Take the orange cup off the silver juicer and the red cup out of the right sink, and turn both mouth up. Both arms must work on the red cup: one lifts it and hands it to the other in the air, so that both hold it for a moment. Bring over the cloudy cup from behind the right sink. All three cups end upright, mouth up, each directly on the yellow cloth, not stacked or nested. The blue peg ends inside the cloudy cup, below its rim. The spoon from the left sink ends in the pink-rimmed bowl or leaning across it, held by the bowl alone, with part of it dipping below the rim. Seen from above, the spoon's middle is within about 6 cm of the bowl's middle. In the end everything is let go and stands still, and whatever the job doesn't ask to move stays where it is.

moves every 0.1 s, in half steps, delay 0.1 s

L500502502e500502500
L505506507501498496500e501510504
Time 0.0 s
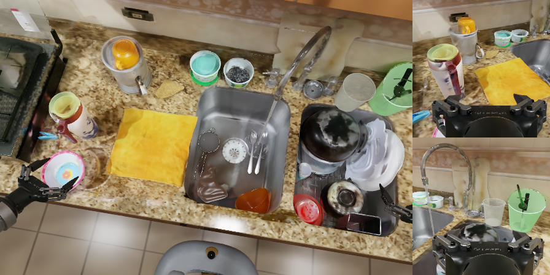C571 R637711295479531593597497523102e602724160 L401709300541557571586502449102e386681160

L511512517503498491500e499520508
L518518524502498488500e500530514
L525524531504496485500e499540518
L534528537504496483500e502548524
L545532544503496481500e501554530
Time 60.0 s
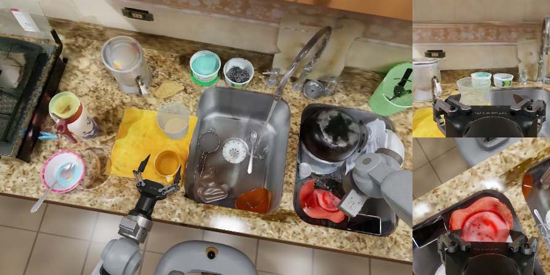C571 R596729285501600501421500561091e605591228 L471720310532514594595501468101e405708159

R506474511
hold
hold
R504500499502502502490e503500493
R513496504509508507490e516502475
R520494511519514515490e537510448
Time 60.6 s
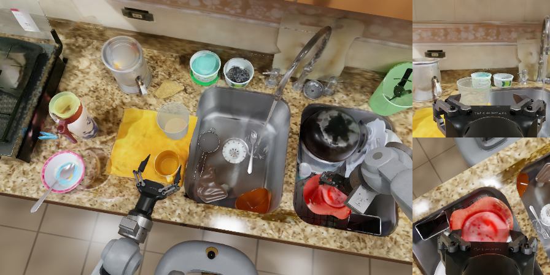C571 R598727287498600506423495564091e607590218 L471720310532514594595501468101e405708159

R525492516528518524490e557520423
R521492517533522531490e570534402
R509492519538524539490e577552391
R487492524546522548490e582572385
R461490526549518553490e582594386
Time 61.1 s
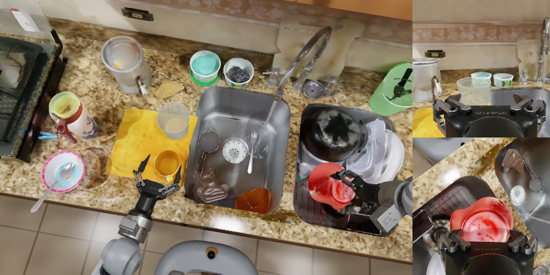C571 R599725293470586542444449565091e623604197 L471720310532514594595501468101e405708159

R431482527549514559490e580616397
R401470529550508563490e574634414
R375454529550500565490e565648438
R354432526551494567490e555654463
R345414515548490566490e545650487
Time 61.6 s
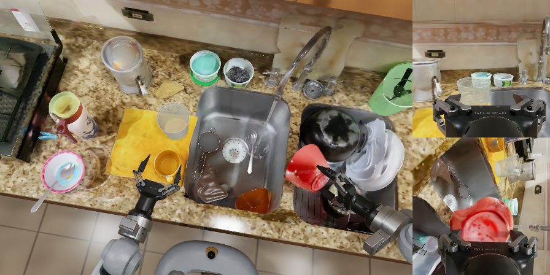C571 R575715299439538570484408536091e638631181 L471720310532514594595501468101e405708159

R346402501544486562490e532640509
R356394487539482557490e522624527
R375398476533482548490e514604536
R399410471528482538490e508582539
R427430471521486529490e503560536
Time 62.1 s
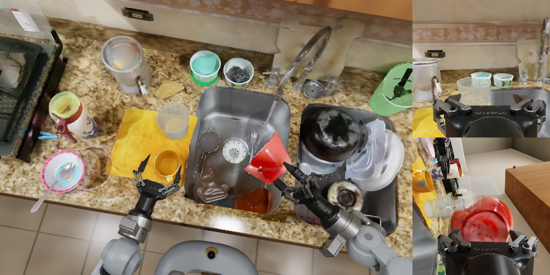C571 R541690296424480562528404503091e644660184 L471720310532514594595501468101e405708159

R459458482513492518490e501536522
R482484491505496507490e500514512
R496494499
R500496500
hold
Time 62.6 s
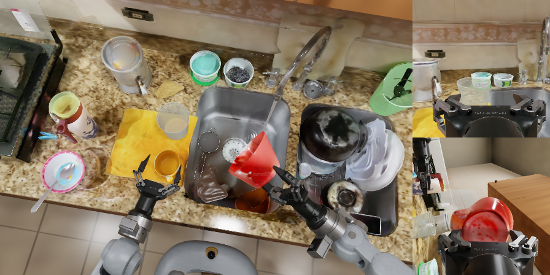C571 R537686294424474559533405500091e645666187 L471720310532514594595501468101e404708159

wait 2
L502502500500502500500e496498501
L514506498500508500500e485496508
L527512494498516498500e469494521
L539516492498522498500e454492533
L547520489498528500500e444488545
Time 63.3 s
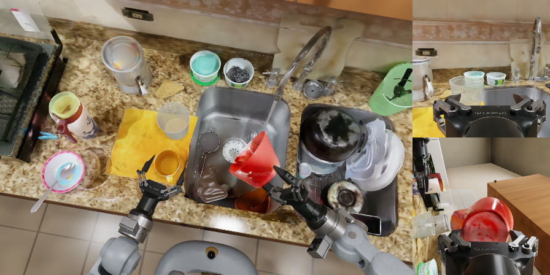C571 R537686294424474559533406500091e645666187 L478723308544514588589499455101e396706165

L552526484496534499500e436484556
L554526480494538499500e428478570
L551526476494540501500e423470580
L544524473494544501500e423460591
L536522472492546501500e424450600
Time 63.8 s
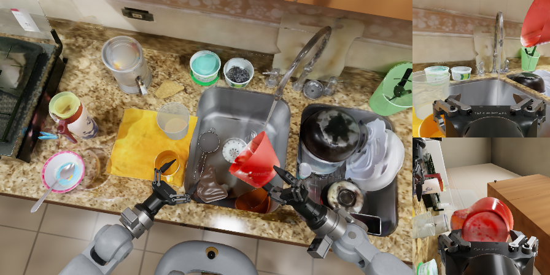C571 R537686294424474559533406500091e645666187 L491728302571517568570494428101e381698182

L526516474490544503500e430438610
L518506475493544505500e436426615
L509494478493544505500e447416619
L500484488493542505500e460406621
L497472494495542505500e474398623
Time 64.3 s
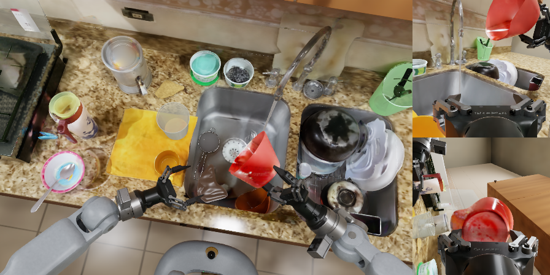C571 R537686294424474559533406500091e645666187 L496727295592524531535487407101e366679211

L496460501495540505500e488392619
L497448507497536505500e503386613
L499438508499534504500e516380605
L507430507499534504500e531384598
L506424511501532506500e541382585
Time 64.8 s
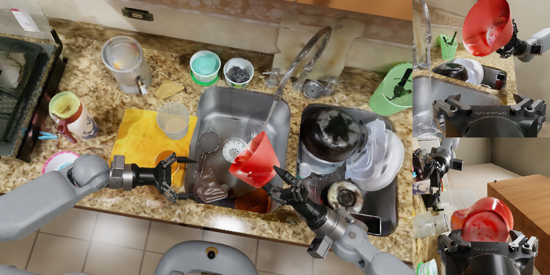C571 R537686294424474559533406500091e645666187 L497710294596527494499483401101e369647242

L515420508501530506500e552386575
L522416509503528504500e560392564
L527418504504526501500e565400553
L529424502504524501500e565410543
L530430496504522501500e564420533
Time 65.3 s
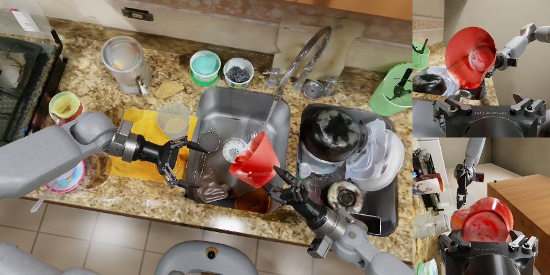C571 R537686294424473559533406500091e645666187 L503691294592529473477484404101e382624256

L530438496506520501500e560432523
L527448492504516501500e553444516
L523458494504512501500e542456512
L515470494504510501500e531470507
L510480497502506500500e519484505
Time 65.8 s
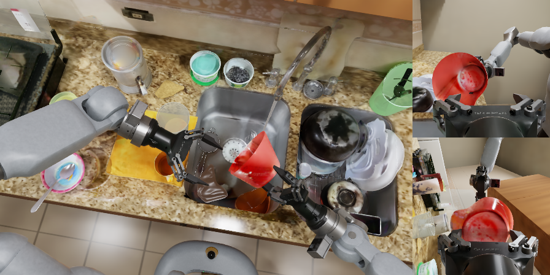C571 R537686294424473559533406500091e645666187 L510679292587531461464486408101e394610261

L504490501e509494503
hold
hold
hold
hold
L511502494500500500472
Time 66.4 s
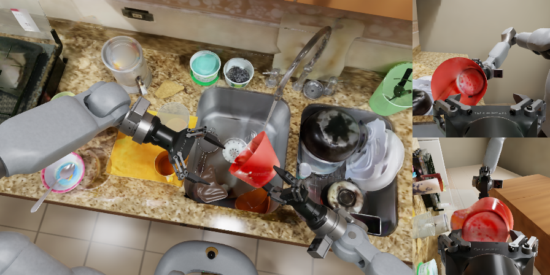C571 R537686294424473559533406500091e645666187 L510677292587531461463487408101e396608262

L521506491500502500472
L522508487500502500480
L519508489500500502467
L519506489500500500471
L519504489500500500480
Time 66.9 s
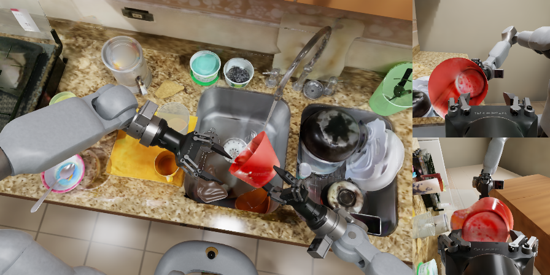C571 R537686294424473559533406500091e645666187 L515679290587531461463487408048e398607264

L515506492500500500495
L513506492500502500487
L513506492498502500487
L511504494498500500491
L509504495
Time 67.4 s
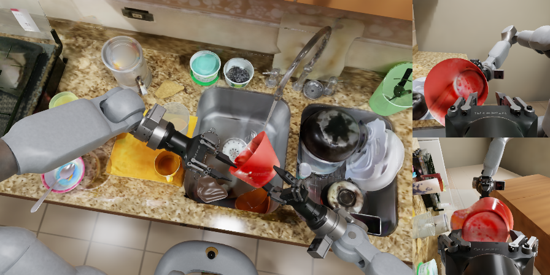C571 R537686294424473559533406500091e645666187 L518680289586531460462487408034e400607265

L509504493
L509504493
L509504495
L509504495
L509504495
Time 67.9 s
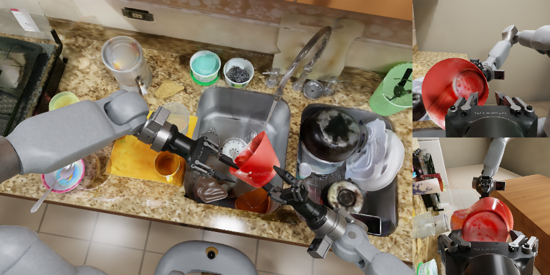C571 R537686294424473559533406500091e645666187 L520681288586531460462487408034e401606266

L509504495
L509504495
L509504493
L509504493
L509504495
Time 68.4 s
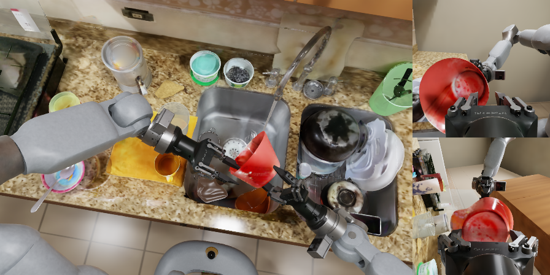C571 R537686294424473559533406500091e645666187 L523681287586531460462487408034e402606267

L506502497
L502502498500500500466
L502500498500500500466
L502500498500500500477
R505502507 L499500494
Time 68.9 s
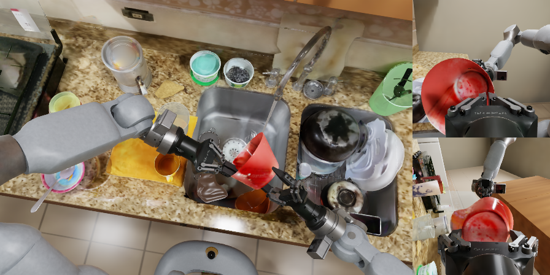C571 R536686293423473558533406500091e645666188 L524682287587531461463487408005e403606267

R505502507 L499502494
R505502505 L499502492
R505502505 L499500494
R505502505 L499500494
R505502505 L499500494
R505502505 L499502494
R505502505 L499502494
R505502505 L499500494
R505502505 L499500494
R505502505 L499500494
R505502505 L499502494
R505502505 L499502494
R505502505 L499500494
R505502505 L499500494
R505502505 L499500494
R505502505500502500514 L499502494
R505502505500502500512 L499502494
R505502505500502500510 L499500494
R495498495 L501500504
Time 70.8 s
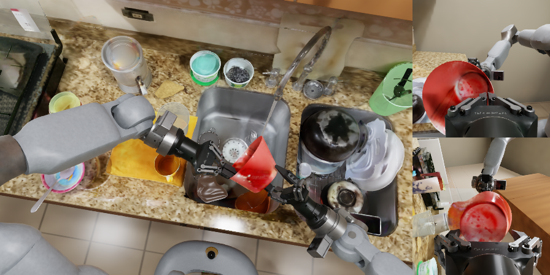C571 R537686294424473560533406500101e645666188 L523682285586531459462487409003e403606267

R495498495 L501500506
R495498497 L501500506
L501500504
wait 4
R511506494e499490494
R535516479e499470480
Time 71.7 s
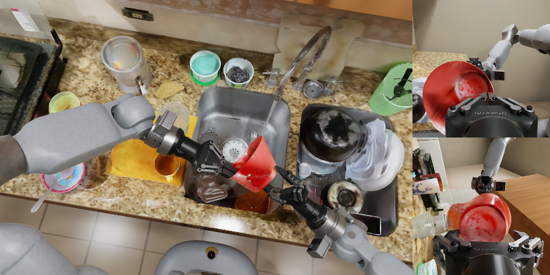C571 R537686293423473558534406500101e645664186 L523682286586531460462487408003e403606267

R565528462e497446466
R579534450e494434460
R575532450e491436467
R551526466e493454481
R525514488e497480492
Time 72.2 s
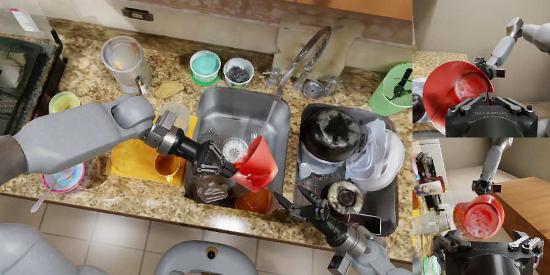C571 R553692282424473558533406500101e644654180 L523682286586531460462487408003e403606267

R508504499
hold
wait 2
L483510509503498506497e495494491
L437538528511494523497e483482466
L377566555520486541497e466472434
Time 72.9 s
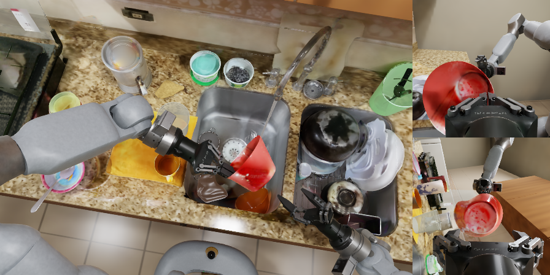C571 R553692282424473559533406500101e643652180 L518686288584539462464487407003e401604262

L324576577524478553497e454470408
L286574583523470557497e450478394
L271564575521466556497e449488392
L282550557517466548497e453498400
L324534537512472537497e462506421
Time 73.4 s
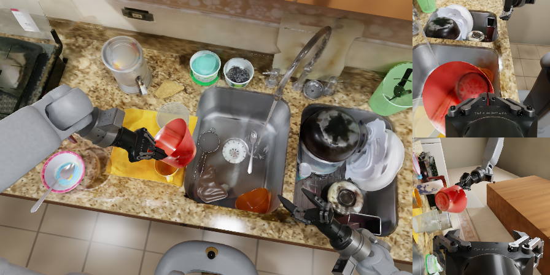C571 R553692282424473559533406500101e643652180 L460705307556583495496497400003e391600241

L391518516505482521497e477508453
L458506504501494508497e491504481
L492500499
hold
hold
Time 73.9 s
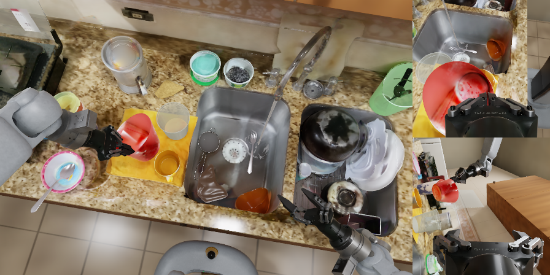C571 R553692282424473559533406500101e643652180 L451707308550586499501498400003e388599234

hold
L492512503503500506497e504496501
L470546513509504521497e516486514
L442582517518514538497e535474529
L428598521523524547497e551468541
L430594521526532549497e560466552
L446584518523538545497e563472555
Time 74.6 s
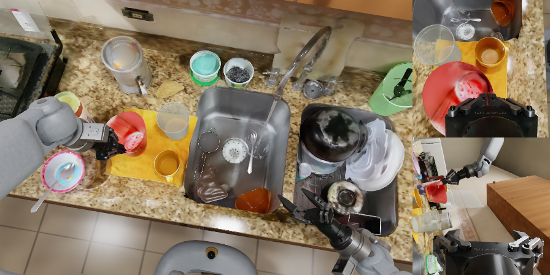C571 R553692282424473559533406500101e643652180 L434727317517598514479517404003e397594242

L469568511520542535497e561478554
L491550505514538524497e551486543
L499532496506524513497e532492527
L501514494503510506497e514498510
L501504496
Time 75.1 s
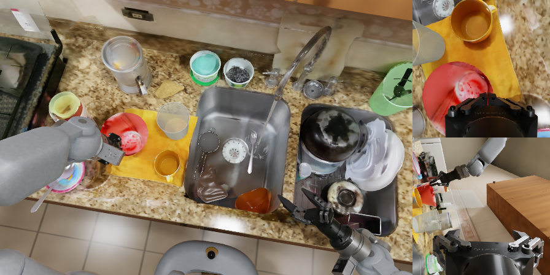C571 R553692282424473559533406500101e643652180 L432735319505598521455521413003e406591250

hold
hold
hold
L498504500
L498508500
L498510498
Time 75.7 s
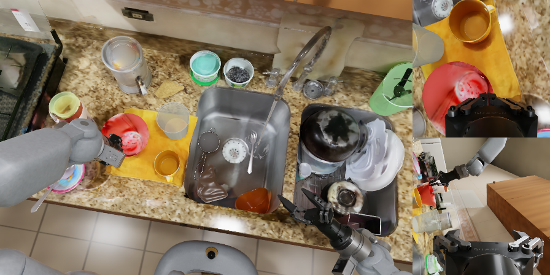C571 R553692282424473559533406500101e643652180 L432736318505598521455521413003e407591251

L498510498
L500512498498498498497
L500512498
L500512500
L500510500
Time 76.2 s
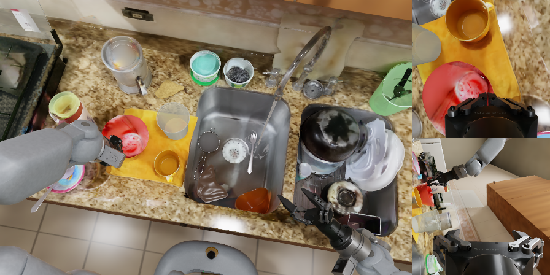C571 R553692282424473559533406500101e643652180 L431739318505598520456520413003e407592253

L500510500
L500510502
L500510502
L502508502
L502504502
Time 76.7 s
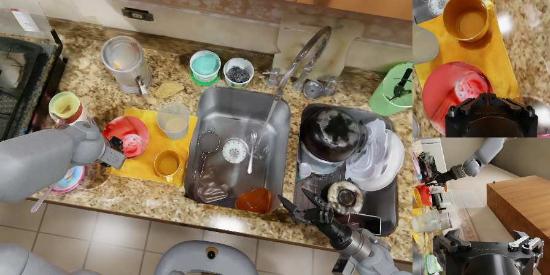C571 R553692282424473559533406500101e643652180 L431741318505598520456520413003e406593254

hold
hold
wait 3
L500500500500500500532
L500500500500500500532
L500500500500500500525
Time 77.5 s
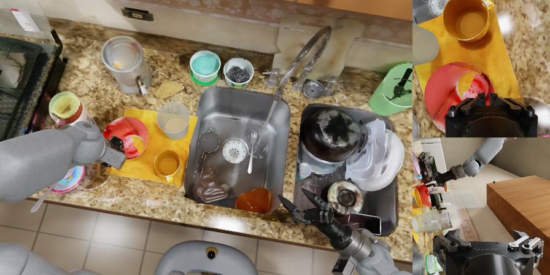C571 R553692282424473559533406500101e643652180 L431741318505598520456520413026e406594254

L500500500500500500508
hold
hold
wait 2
L499488496500500500514
L499478494500500500514
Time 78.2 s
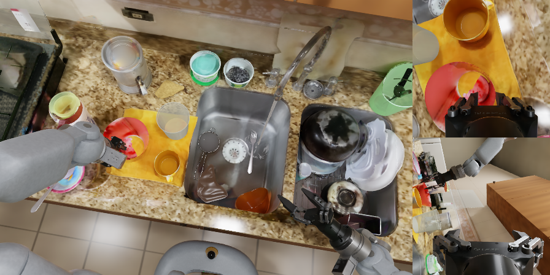C571 R553692282424473559533406500101e643652180 L431740318505598520456521413041e406593252

L499472492500500500510
L499470492
L499470492
L499470492
L499472490
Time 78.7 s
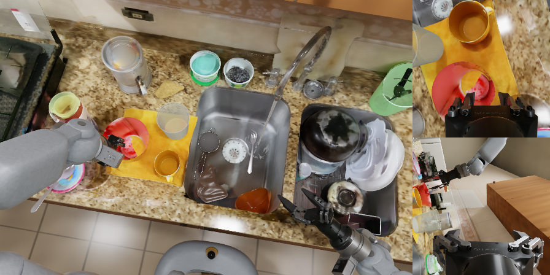C571 R553692282424473559533406500101e643652180 L431733317505598520456521413047e406590247

L497474492
L497486494
L499494496
L499500494
hold
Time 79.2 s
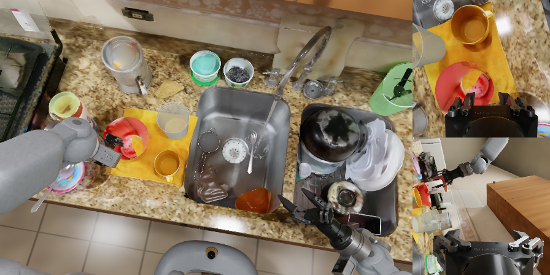C571 R553692282424473559533406500101e643652180 L431730316505598520456521413047e406588243

hold
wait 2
L480496499501498504500e490502489
L429488499501490510500e463512467
L371484489500480514500e426530440
L335486476496470517500e401552422
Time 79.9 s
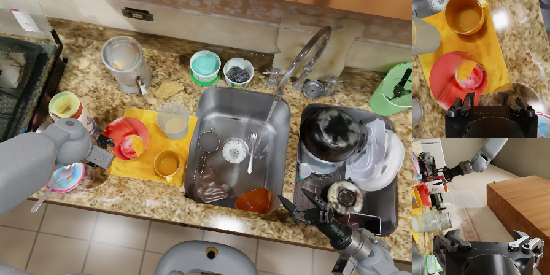C571 R553692282424473559533406500101e643652180 L412727313494598519462516409047e396594235

L330500459494466517500e393574419
L351518448492466513500e400590428
L386532442489470510500e417592444
L424532453489476506500e438580463
L461522471492486501500e463554481
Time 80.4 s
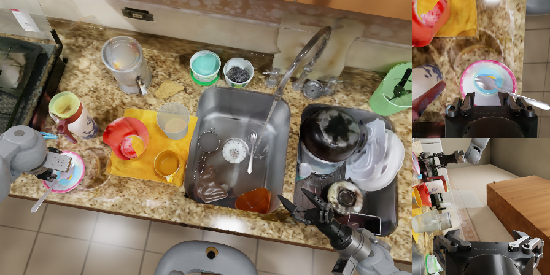C571 R553692282424473559533406500101e643652180 L382732301480598508484505401047e378609222

L485508494e487522492
L496502501
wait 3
L497500505e501500504
L488500516e502498516
L475500532496500499500e505496534
